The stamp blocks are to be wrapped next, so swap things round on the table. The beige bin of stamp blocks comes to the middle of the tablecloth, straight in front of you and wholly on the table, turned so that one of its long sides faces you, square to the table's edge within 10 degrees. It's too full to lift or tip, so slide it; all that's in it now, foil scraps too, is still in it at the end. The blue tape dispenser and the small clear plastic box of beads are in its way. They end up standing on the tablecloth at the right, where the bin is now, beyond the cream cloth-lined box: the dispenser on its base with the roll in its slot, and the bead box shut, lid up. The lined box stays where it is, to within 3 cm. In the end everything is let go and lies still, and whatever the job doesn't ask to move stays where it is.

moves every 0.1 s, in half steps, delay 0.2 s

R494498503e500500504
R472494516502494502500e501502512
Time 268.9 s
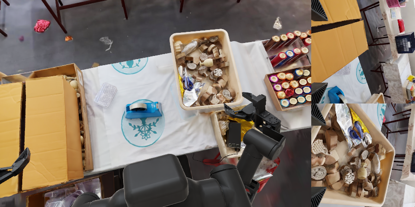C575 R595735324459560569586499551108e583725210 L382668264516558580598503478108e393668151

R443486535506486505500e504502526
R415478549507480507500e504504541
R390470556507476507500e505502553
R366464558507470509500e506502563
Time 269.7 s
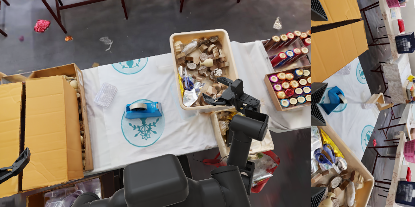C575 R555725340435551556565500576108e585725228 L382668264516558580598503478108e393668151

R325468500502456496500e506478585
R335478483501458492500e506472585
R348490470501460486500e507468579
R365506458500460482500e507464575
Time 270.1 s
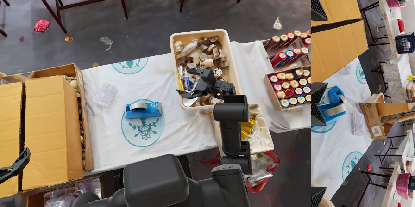C575 R519720340422551535540498592108e586721244 L382668264516558580598503478108e393668151

R388520452500464480500e508460571
R412534450498468476500e510458563
R436546448496472474500e511456559
R458552452496476474500e511456551
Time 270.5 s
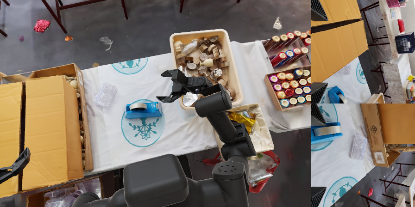C575 R497723332422561516517496598108e587715257 L382668264516558580598503478108e393668151

R480558456497480472500e510458543
R495558463497484472500e511460537
R505554470498488476500e511464531
R514548477498490480500e512470523
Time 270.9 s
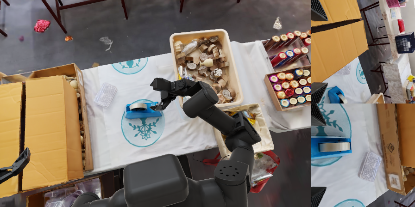C575 R490734322434575502500498600108e589707266 L382668264516558580598503478108e393668151

R518540482498492482500e508474519
R517528489499496486500e505480514
R511516495501498492500e503488508
R506506501e502494504
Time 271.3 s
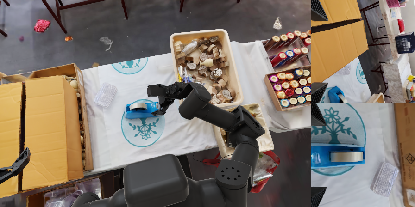C575 R492744316446584496493500600108e591701271 L382668264516558580598503478108e393668151

hold
hold
hold
hold
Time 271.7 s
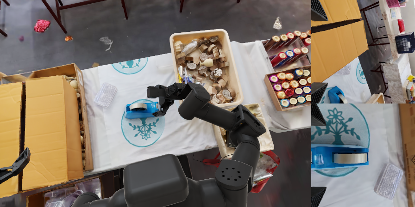C575 R493745316447585496493500600108e591700272 L382668264516558580598503478108e393668151

R494510499
R488522497
R478540494498498500500
R473552491
R469556491
R467556491
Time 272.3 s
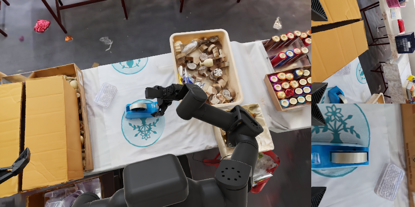C575 R489751316447585496492500600108e589702271 L382668264516558580598503478108e393668151

R467556491
R469552491
R481532492
R487524493
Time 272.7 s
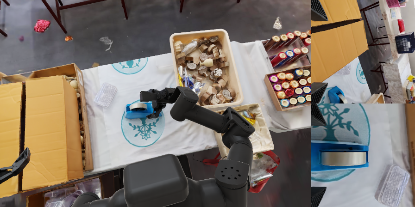C575 R484761316447585496492500600108e584706270 L382668264516558580598503478108e393668151

R486524497
R487524493
R488518495
R492512497
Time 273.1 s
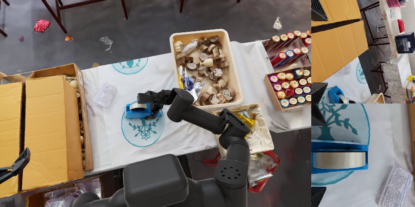C575 R480766315447585496492500600108e581708270 L382668264516558580598503478108e393668151

R494510495
R496506496500498500460
R496504496500498500460
R498502498500500500460
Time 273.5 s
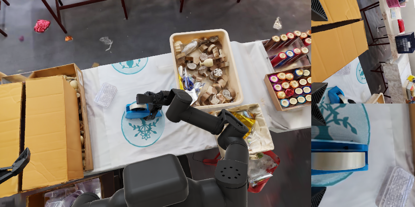C575 R479768315447585495492500600104e580709269 L382668264516558580598503478108e393668151

R498500500500500500460
R498500500500500500460
R498500500500500500460
R498500500500500500460
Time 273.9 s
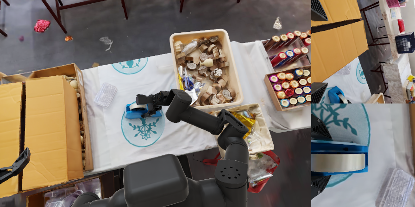C575 R479768315447585495491500600067e580709269 L382668264516558580598503478108e393668151

R498500500500500500460
R500488500
R498476500
R498468502
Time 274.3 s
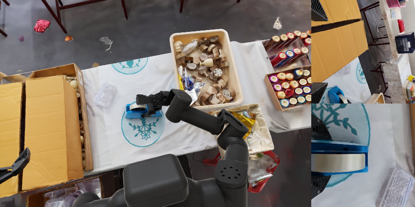C575 R480768314448585495492501600067e580709270 L382668264516558580598503478108e393668151

R493462505
R493470507
R495480508
R495486506
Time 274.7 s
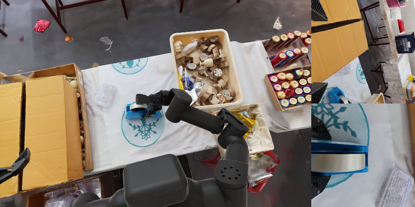C575 R480765314448585494492501600067e580708270 L382668264516558580598503478108e393668151

R495486506
R495486506
R495486506
R496490504
R498494502
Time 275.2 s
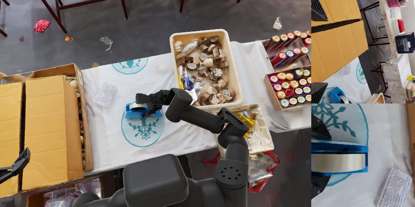C575 R480764314448585495492501600067e580708271 L382668264516558580598503478108e393668151

hold
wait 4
R509500491
R518500484
R537504465500498500490
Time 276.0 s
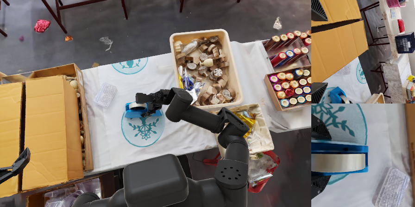C575 R480763314447585495491500600067e581707270 L382668264516558580598503478108e393668151

R552506453
R539508463
R539508465498498500490
R550504458
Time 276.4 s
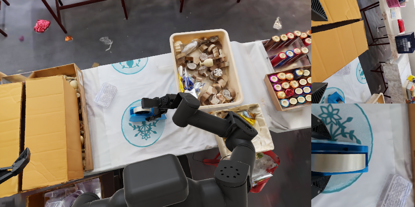C575 R488762308447585495490500599067e590707265 L382668264516558580598503478108e393668151

R548506462
R546506460498498498490
R552504457
R548508462500498500490
